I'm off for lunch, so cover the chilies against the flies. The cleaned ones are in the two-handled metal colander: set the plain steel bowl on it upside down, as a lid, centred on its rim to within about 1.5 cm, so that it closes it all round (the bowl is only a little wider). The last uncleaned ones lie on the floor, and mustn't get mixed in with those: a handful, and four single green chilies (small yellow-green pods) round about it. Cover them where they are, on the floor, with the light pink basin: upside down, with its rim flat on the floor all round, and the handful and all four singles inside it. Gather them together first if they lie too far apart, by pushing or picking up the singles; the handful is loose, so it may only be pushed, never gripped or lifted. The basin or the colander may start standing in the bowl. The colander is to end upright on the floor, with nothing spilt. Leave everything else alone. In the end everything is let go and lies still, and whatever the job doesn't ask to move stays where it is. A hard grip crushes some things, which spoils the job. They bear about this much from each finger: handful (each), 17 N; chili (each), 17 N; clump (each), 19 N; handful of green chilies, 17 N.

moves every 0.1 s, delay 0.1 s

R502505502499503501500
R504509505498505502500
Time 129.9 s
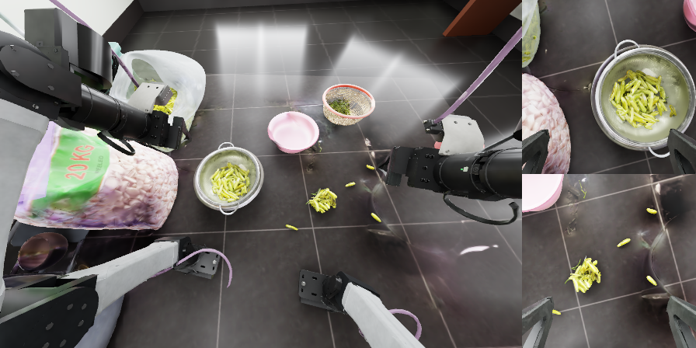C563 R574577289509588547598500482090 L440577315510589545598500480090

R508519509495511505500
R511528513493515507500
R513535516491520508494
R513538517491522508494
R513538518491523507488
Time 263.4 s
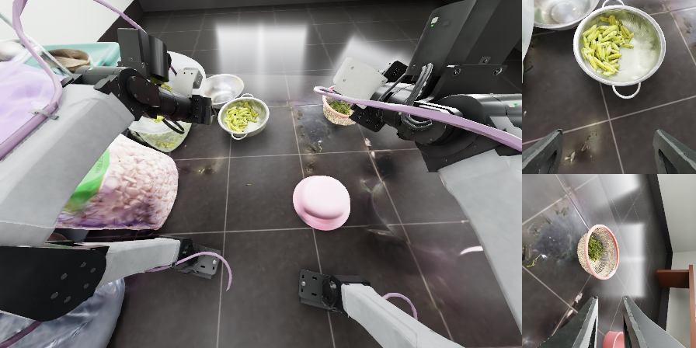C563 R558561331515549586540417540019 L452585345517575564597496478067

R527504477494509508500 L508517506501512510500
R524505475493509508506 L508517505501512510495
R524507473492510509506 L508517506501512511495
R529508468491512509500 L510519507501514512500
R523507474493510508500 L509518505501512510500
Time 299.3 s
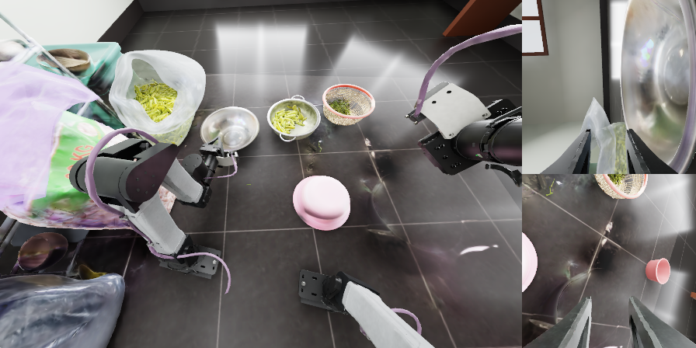C563 R586567303530573562570439537029 L453621349516507598497600493026

L499548487482501502500
L499545488482501502500
L499537489485500502500
L499527492488500502500
L499521495491500502500
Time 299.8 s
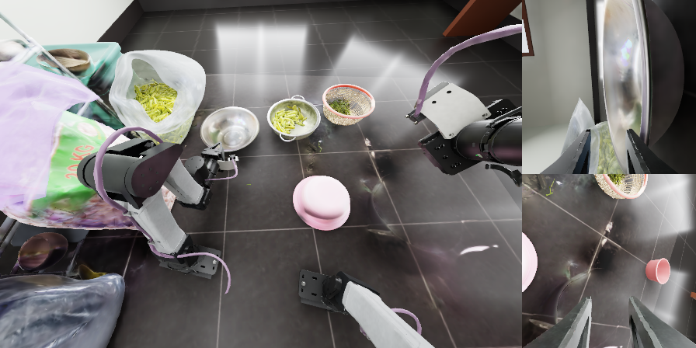C563 R586567303530573562570439537029 L453628347516516597497599484026

L500515496494500501500
L500512497495500501500
L500512497495500501500
L500512497495500501500
L500511497495500501500
L500511497495500501500
L500511498495500501500
L500510498496501501500
L500512497495501501500
L500515496494501501500
L500518495492501501500
L500520494491501502500
L500520494491501502500
L500520494492501502500
L500520494491501502500
L500520494492501502500
L500520494492501502474
L500520494491501502474
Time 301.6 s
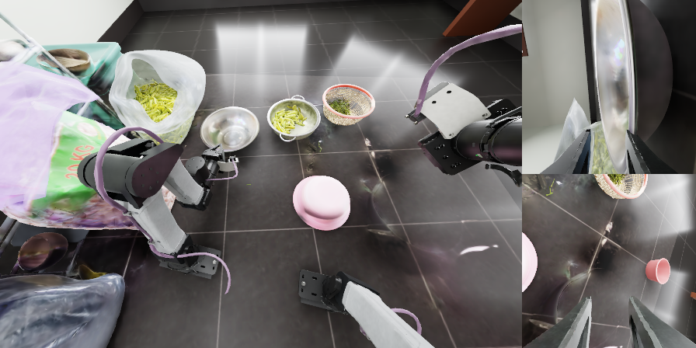C563 R586567303530573562570439537029 L453630346516520597496598481018

L501514495494501501491
L501507497497501501500
L501507497497501501500
L501507497497501501500
L501507497497501501500
L501507497497501501500
L501507497497501501500
L501507497497501501500
L501507497497501500500
L501507497497501500500
L501507496497501501500
L501507497497501501500
L500504492496501501500
L499501488496501501500
L499501484494501501500
L499500485495501501500
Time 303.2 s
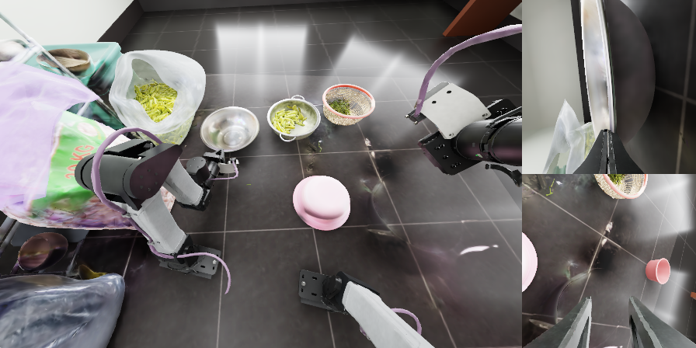C563 R586567303530573562570439537029 L453633344516525595495597475000

L499502487495501501500
L500484497503501499500
L502467506511501498500
L503462511515501497514
L503463513516501497514
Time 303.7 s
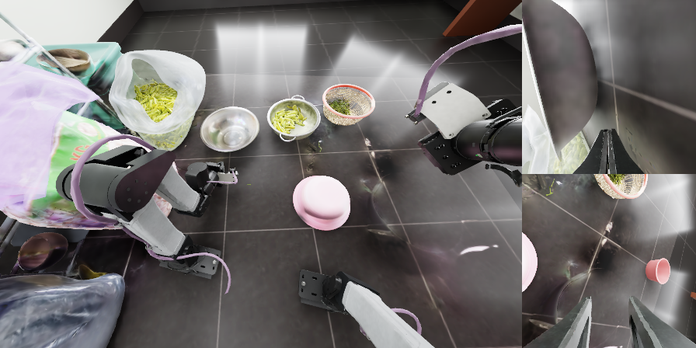C563 R586567303530573562570439537029 L451643335515545588492589456001

L503465514516501497527
L504466515516501497517
L504465515516501497509
L504464515517501497500
L504462516517501496500
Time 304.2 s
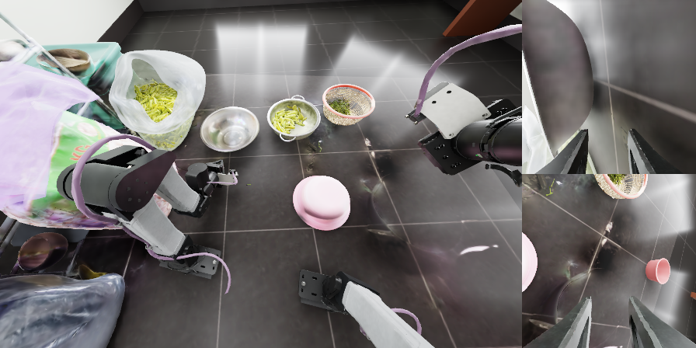C563 R586567303530573562570439537029 L451644335515546588492589455030

L504462516517501497500
L504462516517501497500
L503463516517501497500
L503466515515501497500
L503470513513500497500
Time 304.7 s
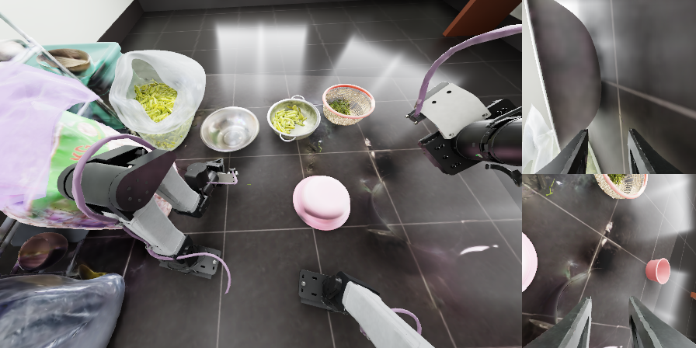C563 R586567303530573562570439537029 L452642336516542589493591459030

L503475510511500498500
L501480508509500499500
L499486505506499499500
L499493503
L500497501
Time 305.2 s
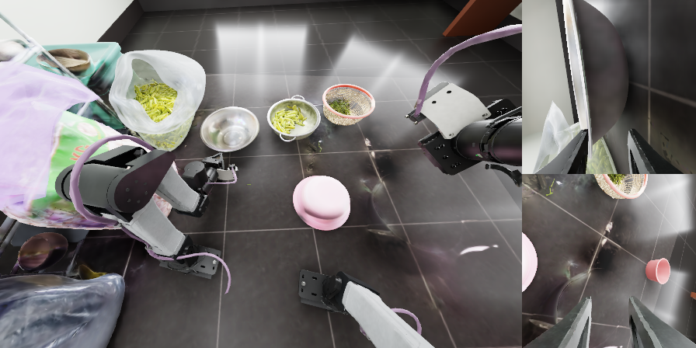C563 R586567303530573562570439537029 L453635339517532593494595469030

hold
L499502500
L499502500
L499502500
L499503499
L499503499
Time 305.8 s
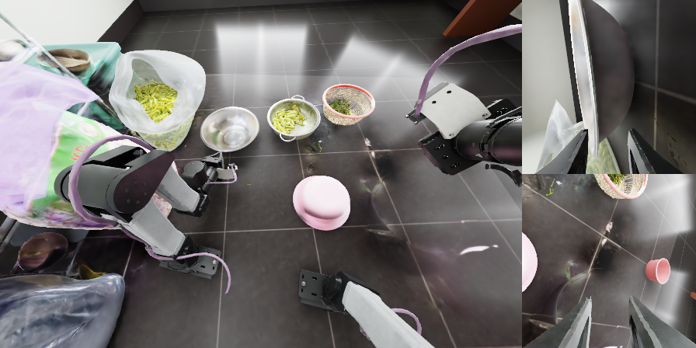C563 R586567303530573562570439537029 L452634339517531594494595470030

L499503499
L500503499
L500503499
L500502499
L500502499
L500502499
L500502499
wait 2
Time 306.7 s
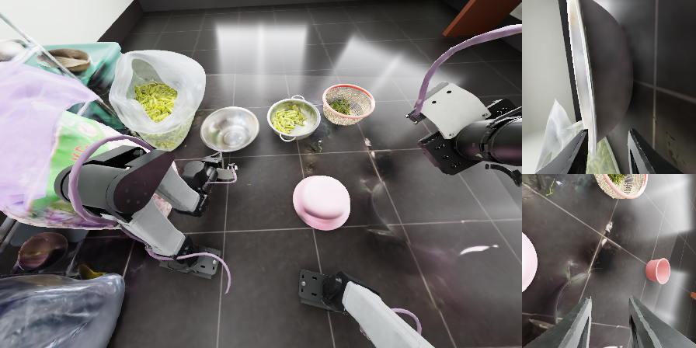C563 R586567303530573562570439537029 L452635339516531594494595469030

hold
L501499505
L501497509
L501496509
L501496510
L501498508502501500500
L502498510
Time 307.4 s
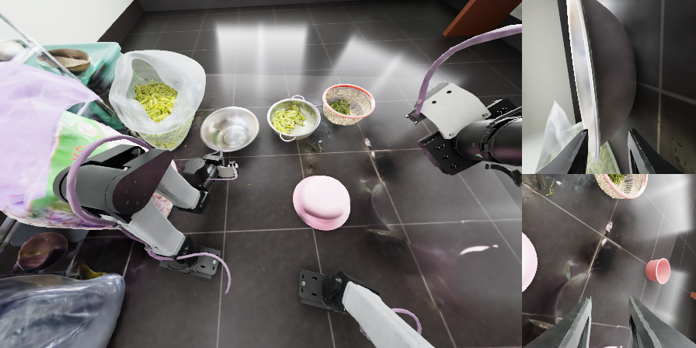C563 R586567303530573562570439537029 L453634341516532593494595469030

L502500510504501499500
L503501510504501499500
L502502508504501499500
L502498506504501499500
L502495505504501499500
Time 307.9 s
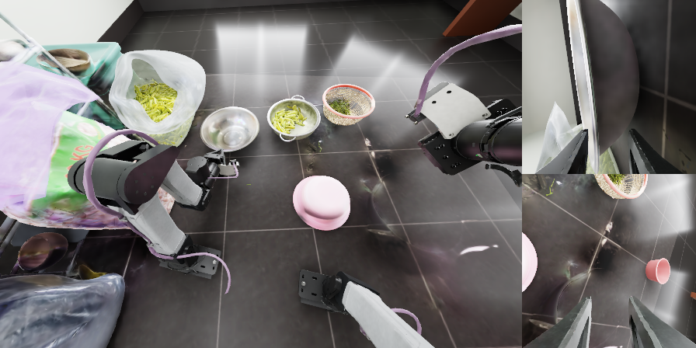C563 R586567303530573562570439537029 L453635344516530594495595470030

L501496504503501500500
L501498503
L501498502
hold
L501500501501501500470
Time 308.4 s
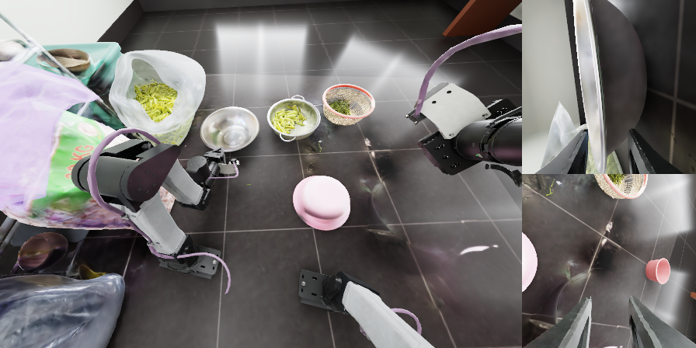C563 R586567303530573562570439537029 L453634345516528595495596473030

L500500501500501500470
L500501500500500500489
hold
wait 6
L502489495495501500498
L504478489490503499498
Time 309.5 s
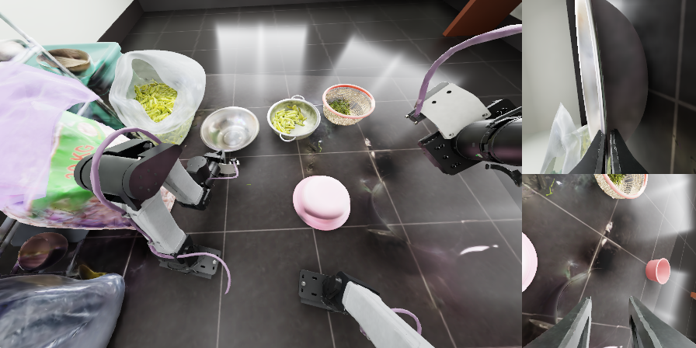C563 R586567303530573562570439537029 L454634345517527595495596474003

L509468483487503498498
L514464478487504497498
L517466477487504497498
L515474484490503497498
L518474482490503496498
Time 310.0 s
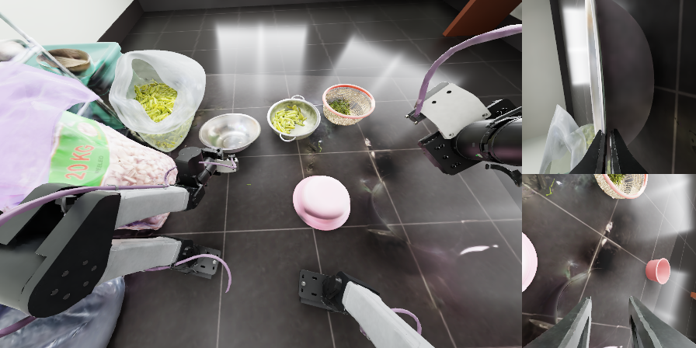C563 R586567303530573562570439537029 L456623339519540590494592460003

L520472478489502496498
L524467471487502495498
L521471476490502495498
L521473474490501495498
L521473472490500495498
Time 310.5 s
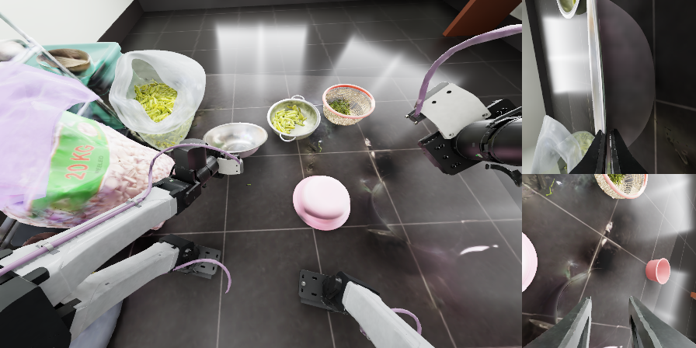C563 R586567303530573562570439537029 L463616330523554581494584446003

L524471466489499495498
L520474472491499494498
L520474472492498494498
L521474471492497494498
L525473465490497494498
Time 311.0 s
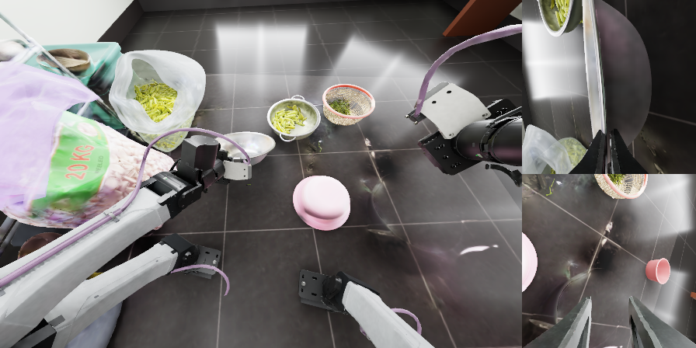C563 R586567303530573562570439537029 L472611319523566571495574433003

L519475471493497493498
L519476471492496493498
L519477470492495493498
L524476465491495493498
L520478473493495493498
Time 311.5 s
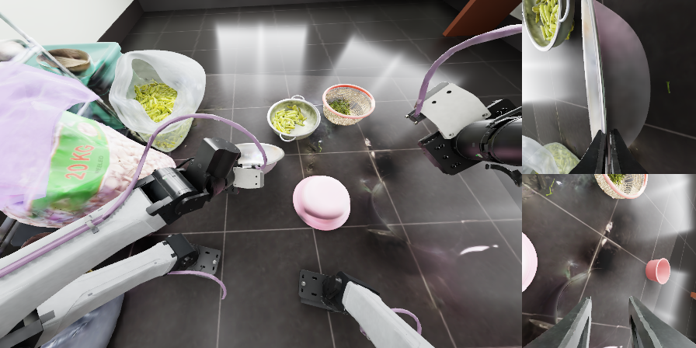C563 R586567303530573562570439537029 L481607308524574563496565424003

L520480474493494493498
L522480474492492493498
L526479468491493493498
L522480474493494492498
L523481475492492491498
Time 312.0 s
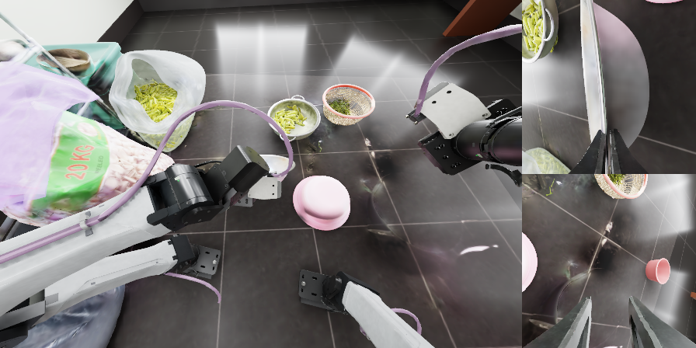C563 R586567303530573562570439537029 L492604295525581553500555417003

L525481475491489491498
L532480471489488490498
L524482478492490490498
L522480487490486488498
L521479496488481488498
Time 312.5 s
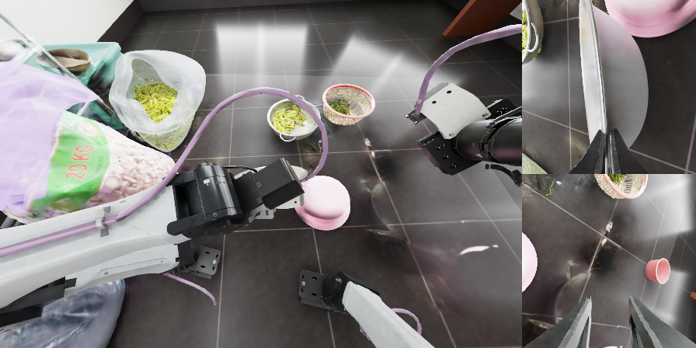C563 R586567303530573562570439537029 L501601288523585547510546412003

L519479507487477489498
L514479516487475489498
L508479520487474488498
L503482522487473489498
L500485520488474489498
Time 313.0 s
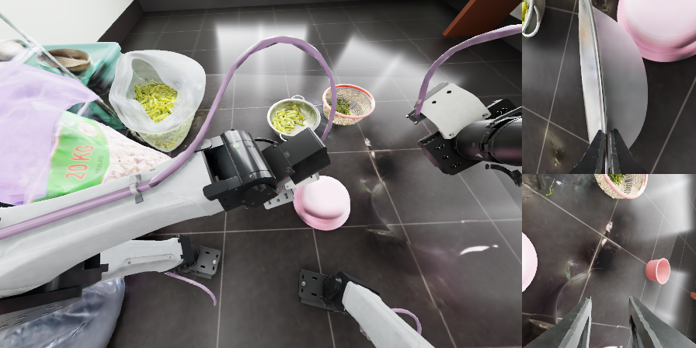C563 R586567303530573562570439537029 L508597293520590540537531412003

L498487517489473489498
L495488515490472489498
L495489514490472489498
L493490513489472488498
L492491512489471488498
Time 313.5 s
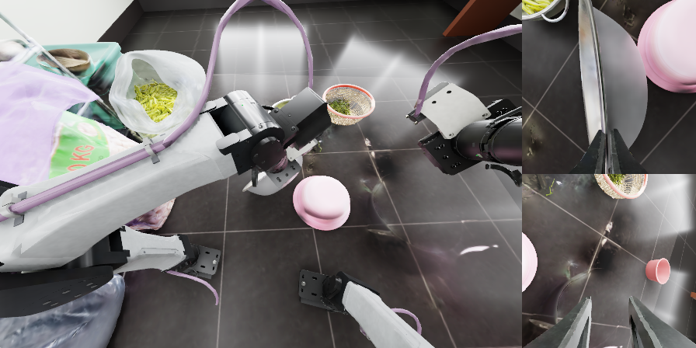C563 R586567303530573562570439537029 L509593302519590538565517426003

L490492511488471487498
L490493510487472487498
L488494509486473486498
L488495509485473485498
L487496508485474485498
